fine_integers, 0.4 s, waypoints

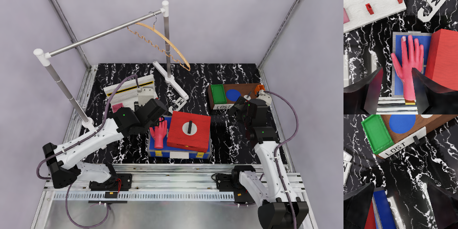R 275 -308 196, 81 -16 -56, -36 -89 -27, 86. L 229 111 233, 75 -3 -67, -1 -100 3, 45. Camera -171 12 947, 50 0 -86, 0 -100 0
27485,-30803,19566,-26197,7122,-14451,8560,22949,11090,23275,28390,-25,12697,4529

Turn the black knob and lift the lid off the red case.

27486,-30803,19568,-26196,7123,-14452,8560,21786,-5797,22603,29759,-2497,8122,4426
